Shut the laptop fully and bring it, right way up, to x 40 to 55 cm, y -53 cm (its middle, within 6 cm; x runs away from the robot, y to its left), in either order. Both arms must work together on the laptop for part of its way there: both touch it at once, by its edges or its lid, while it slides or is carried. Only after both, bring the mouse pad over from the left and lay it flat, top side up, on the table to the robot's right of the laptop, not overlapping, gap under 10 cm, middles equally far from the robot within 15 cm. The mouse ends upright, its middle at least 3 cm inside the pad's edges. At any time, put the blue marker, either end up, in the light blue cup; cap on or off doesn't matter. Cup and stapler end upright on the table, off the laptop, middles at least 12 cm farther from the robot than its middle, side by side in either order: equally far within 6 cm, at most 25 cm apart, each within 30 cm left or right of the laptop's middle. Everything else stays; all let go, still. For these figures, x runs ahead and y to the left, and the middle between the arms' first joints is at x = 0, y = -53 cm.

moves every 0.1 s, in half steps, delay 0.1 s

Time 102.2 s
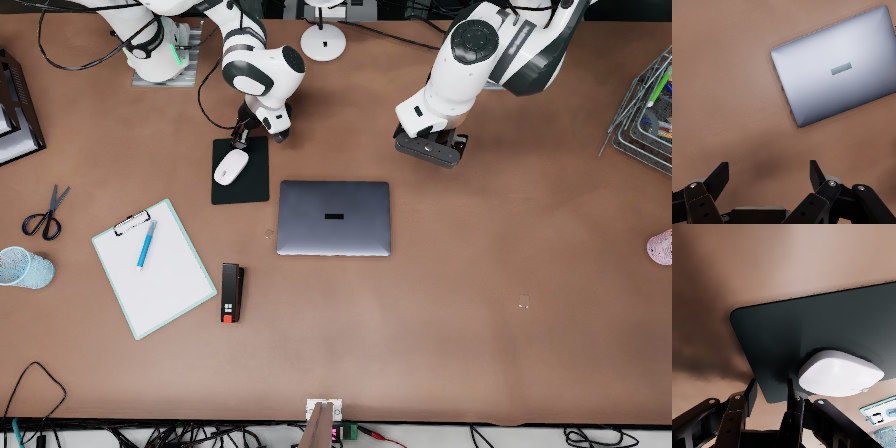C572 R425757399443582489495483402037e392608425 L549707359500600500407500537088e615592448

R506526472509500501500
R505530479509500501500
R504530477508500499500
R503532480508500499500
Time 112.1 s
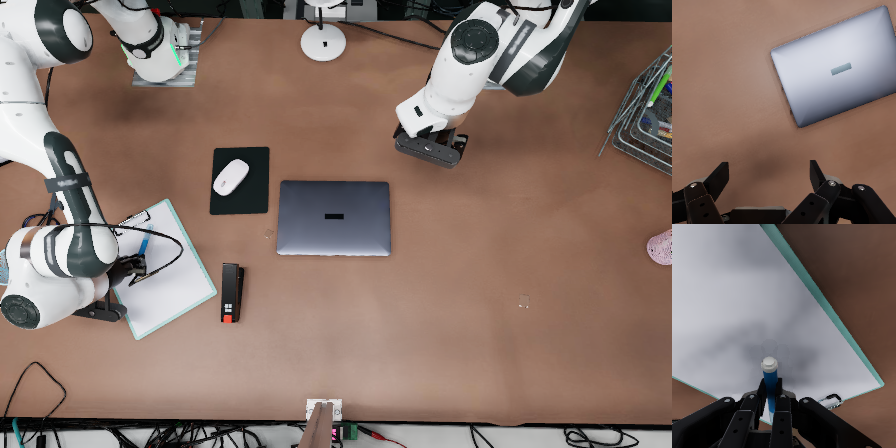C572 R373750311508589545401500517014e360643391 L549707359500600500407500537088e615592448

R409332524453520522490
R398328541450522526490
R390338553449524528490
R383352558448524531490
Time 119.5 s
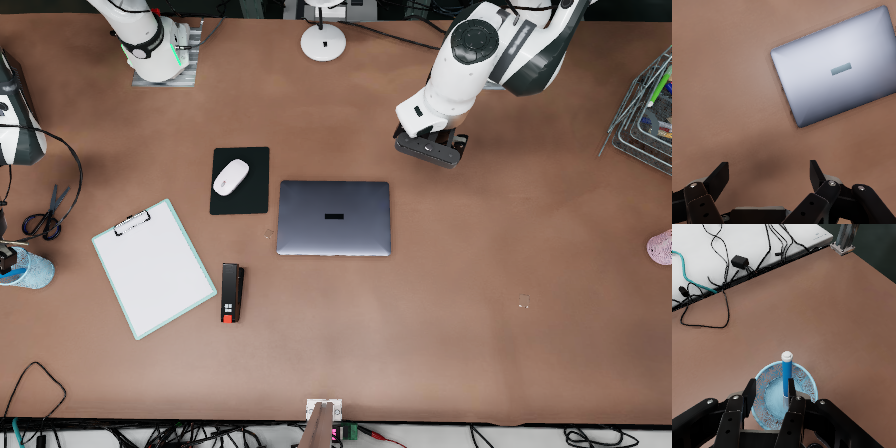C572 R307725301471584454417501555040e348607420 L549707359500600500407500537088e615592448

R536502482532500483500
R522500479525500486500
R500500478513502495500
R489504483507502497500
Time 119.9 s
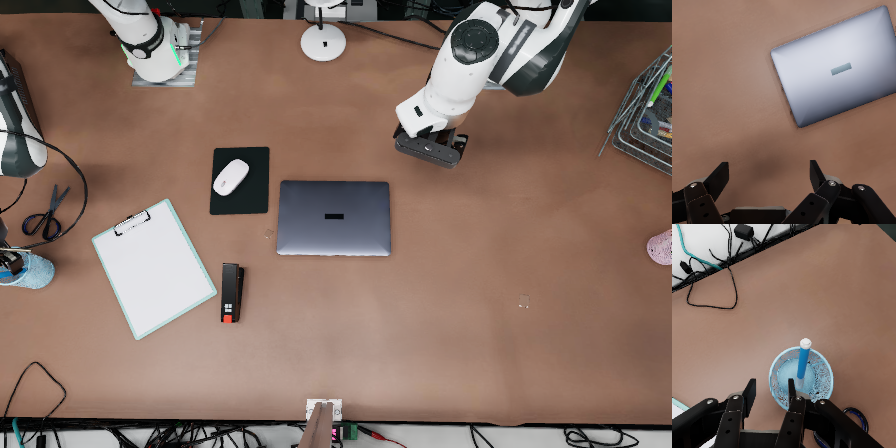C572 R314724300479592467416501555040e346607421 L549707359500600500407500537088e615592448

R487506488
R488502490
R489498489
R489494489
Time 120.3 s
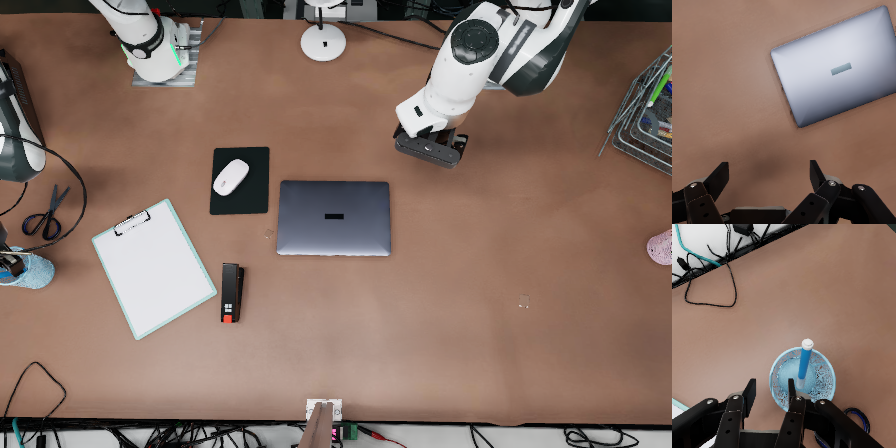C572 R314726300480593468416501555040e345608420 L549707359500600500407500537088e615592448

R492494490
R493498494
R497500497
hold
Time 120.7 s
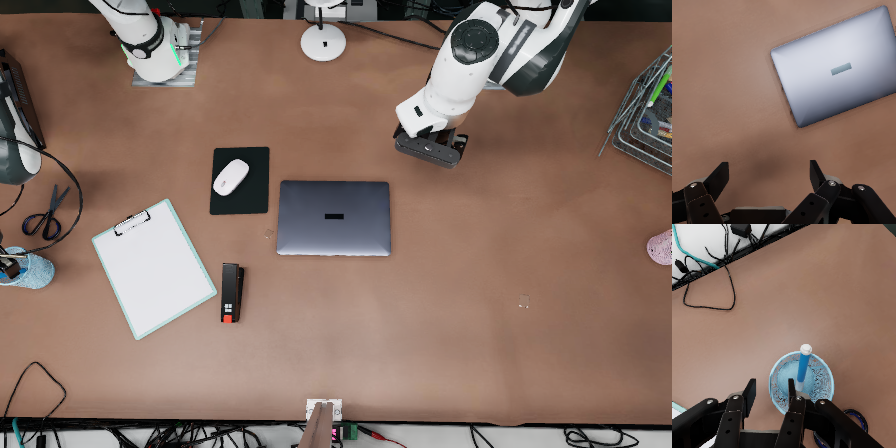C572 R313725298480593469417500555040e345608419 L549707359500600500407500537088e615592448

hold
hold
hold
hold
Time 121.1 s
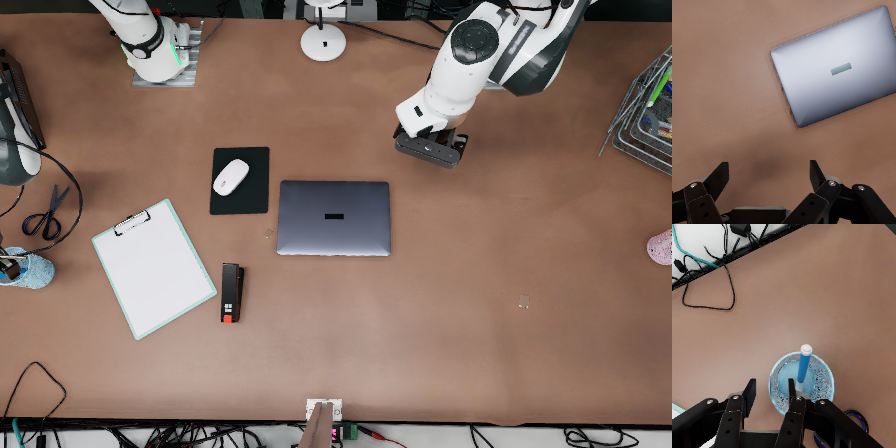C572 R313725298480593470417500555040e344609419 L549707359500600500407500537088e615592448

R506528498500500500494
R509558495501500502494
R508582493499500503494
R506594489
R501580487
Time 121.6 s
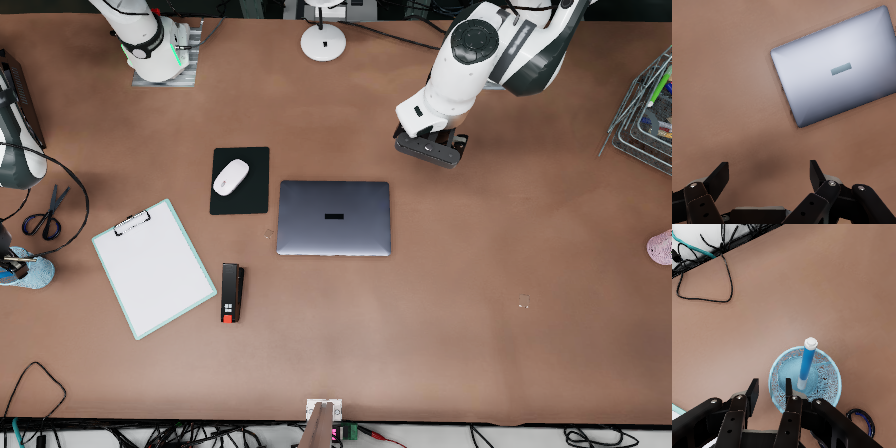C572 R314732299481594471416500555034e344611416 L549707359500600500407500537088e615592448

R497564486495502504500
R495532487496502506500
R493510488496502506500
R494496490494502507466
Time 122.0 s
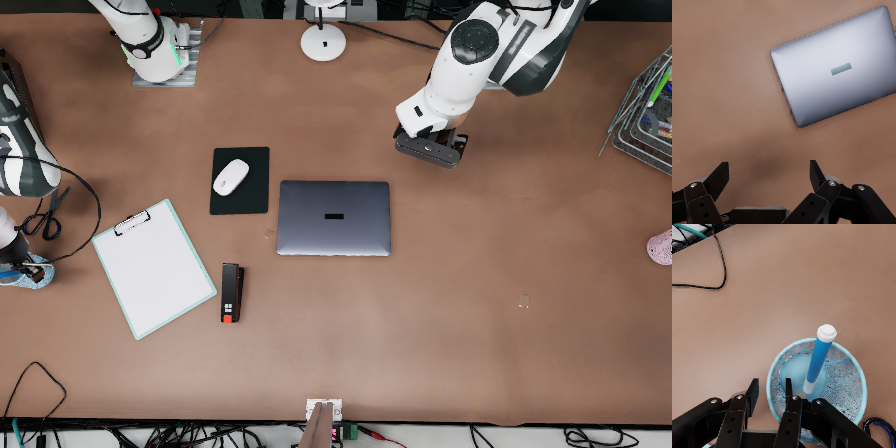C572 R315743299482594471416501555034e342616412 L549707359500600500407500537088e615592448

R495492491494502507466
R495494493496502506466
R496494495496502506480
R499496498498502505491
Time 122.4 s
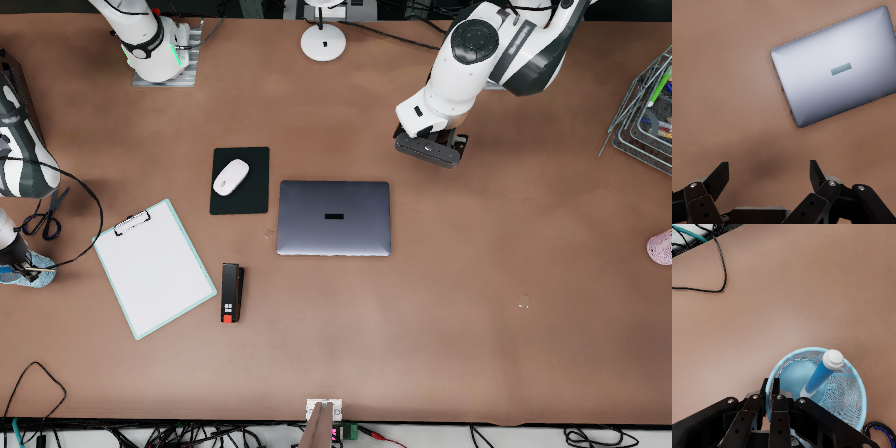C572 R314742298481594471416500555008e342616411 L549707359500600500407500537088e615592448

R499498498497502503492
R500498500496502501492
hold
hold
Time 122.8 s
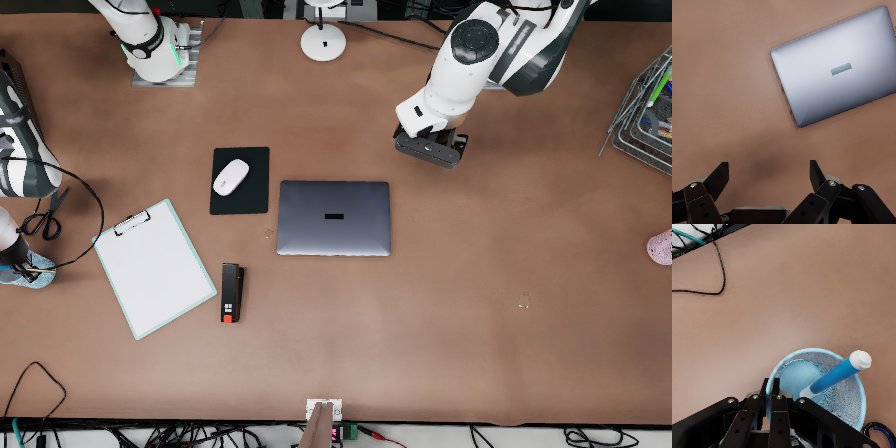C572 R314742297479593470417499555008e343616411 L549707359500600500407500537088e615592448

hold
R502502506
R502502506
R502502506
R502502506
R502502506
R502478506
R502456506
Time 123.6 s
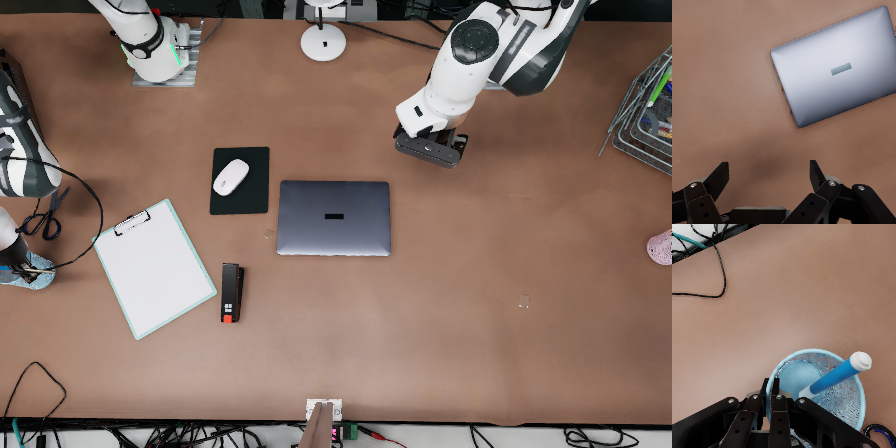C572 R314742297479593469417500556008e344616411 L549707359500600500407500537088e615592448

R502432506
R503416507
R505422513
R505434519507500497493
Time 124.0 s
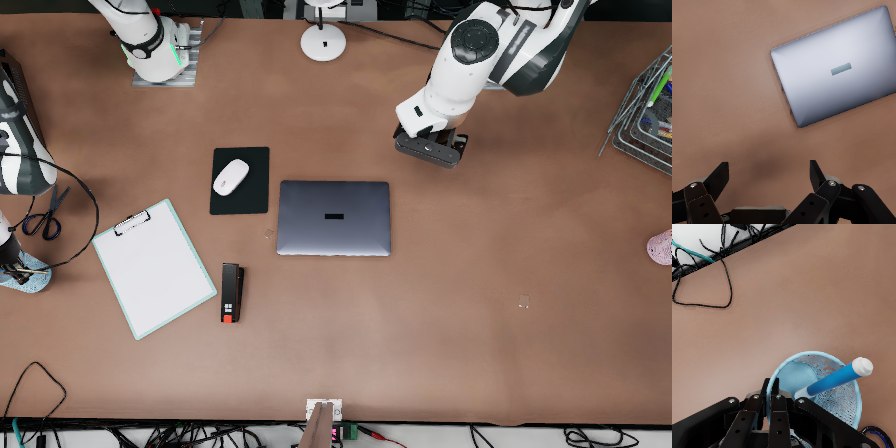C572 R313735295478592467417500556007e344614413 L549707359500600500407500537088e615592448

R505458524507500497493
R507478523509498495493
R507490523507498495493
R507494523508498493493
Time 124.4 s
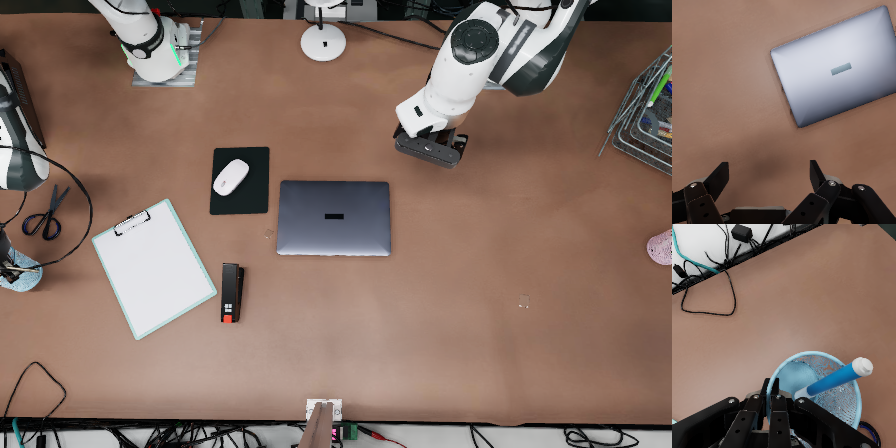C572 R313729295477591467417499556007e345611416 L549707359500600500407500537088e615592448

R506494521506498493493
R505492519506498493493
R504490516505498496493
R505490513
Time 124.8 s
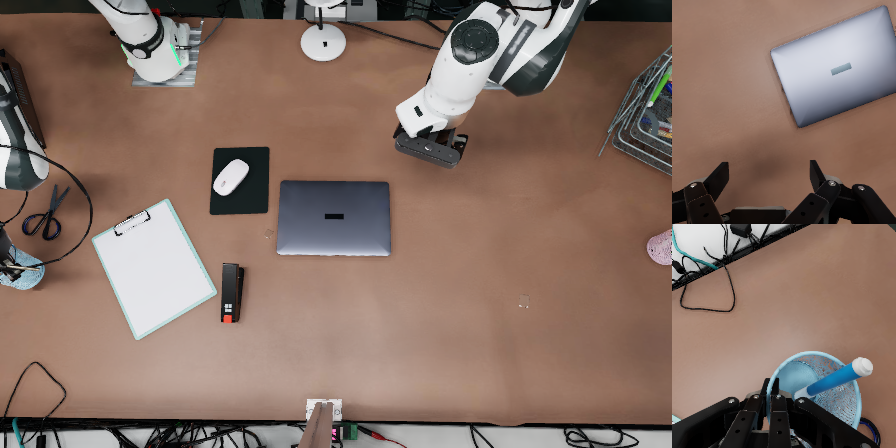C572 R313729296479592468417500556007e345611416 L549707359500600500407500537088e615592448

R505492509
R504496505
hold
hold
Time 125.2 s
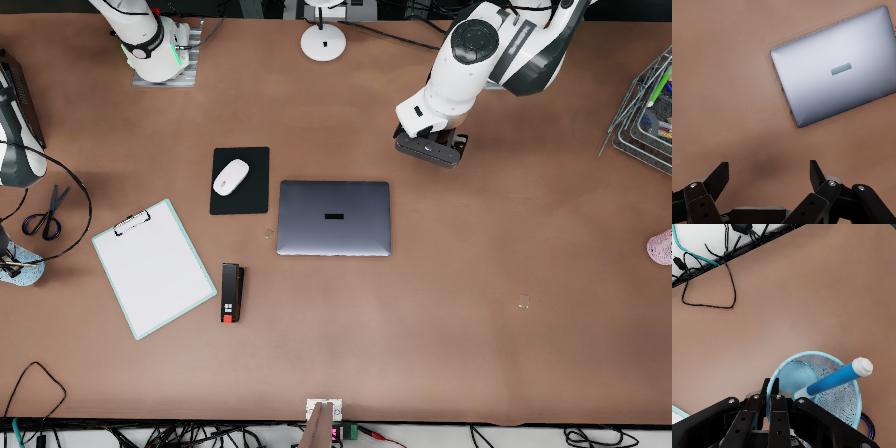C572 R314728298479593469417500555007e345609418 L549707359500600500407500537088e615592448

R497504497
R497504497
R498502494
R498502494
R498502494
R498502494
R498502494
R498502494
R498502494
R498502494
R498502494
R498502494
R498502494
R529494493500494500493
R564484493501486502493
R614470491503476501493
R654456493503470503493
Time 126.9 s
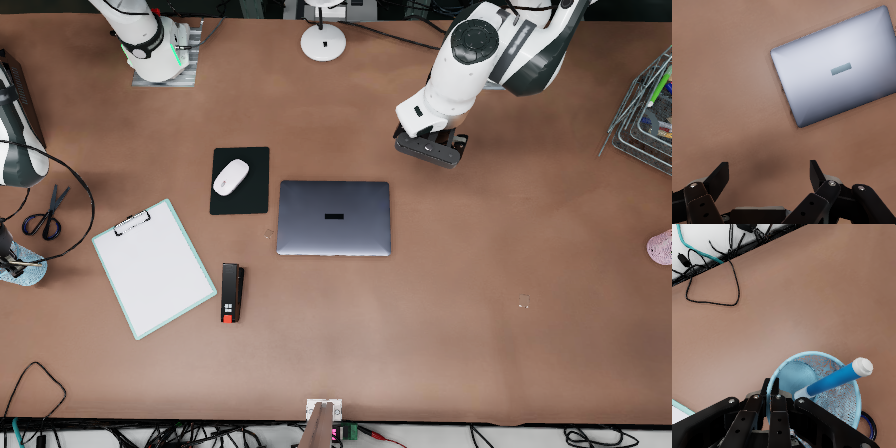C572 R318728297480593469415500553007e346609418 L549707359500600500407500537088e615592448

R677444499504466505493
R681436508505464507493
R677434516505464509493
R671438522505464509493
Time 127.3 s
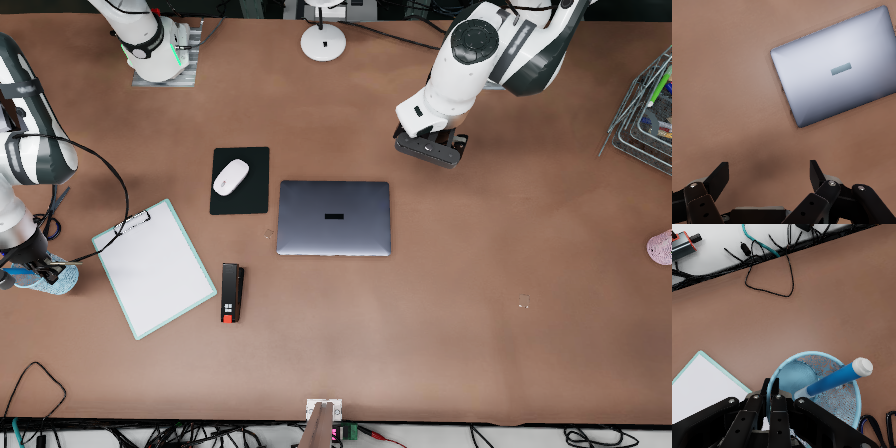C572 R344722292486593466407500537007e352607418 L549707359500600500407500537088e615592448

R668448524505464509493
R666454524505464509493
R666462520506464510493
R667466515506464510493
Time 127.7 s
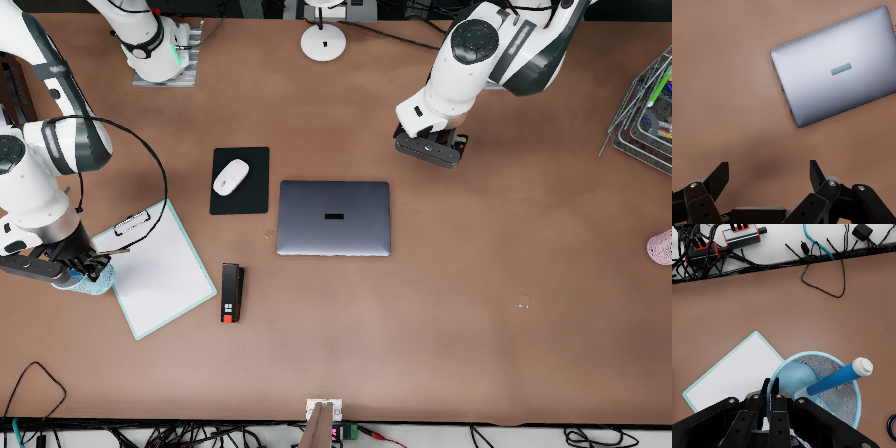C572 R371715293491593465402498519007e358605421 L549707359500600500407500537088e615592448

R667472507504464511493
R667476500504464509493
R667484494502464510493
R668494487502462510493
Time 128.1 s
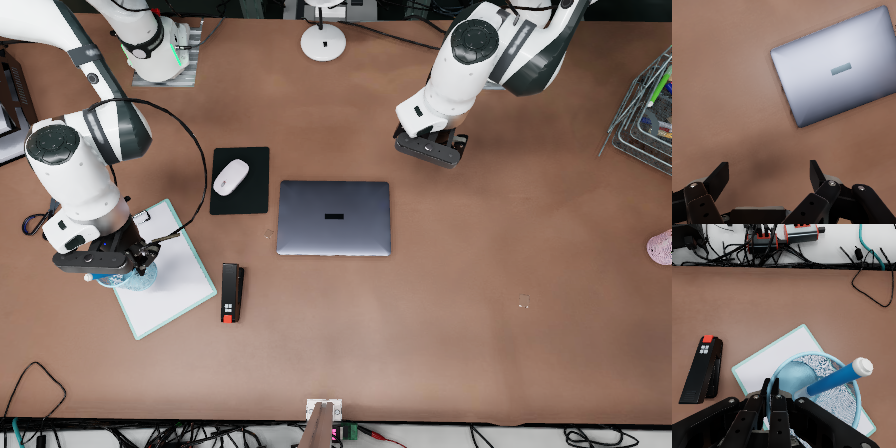C572 R398711295496594466400496501007e365605420 L549707359500600500407500537088e615592448

R669502482502462512493
R671506477502462510493e558550446
R672506475502464510493e564558443
R672504473502464510493
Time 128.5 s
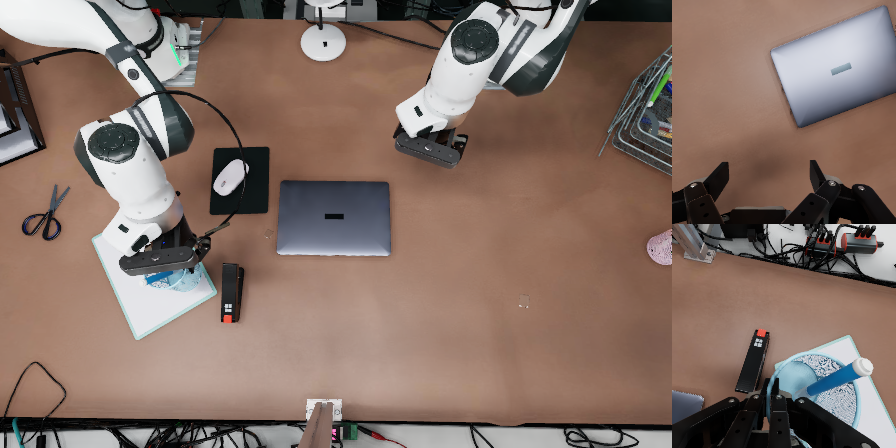C572 R425710295501595468402495482007e371609415 L549707359500600500407500537088e615592448

R672502473502464510493
R671502471500464511493
R658518470500464511493
R645534470497466510493
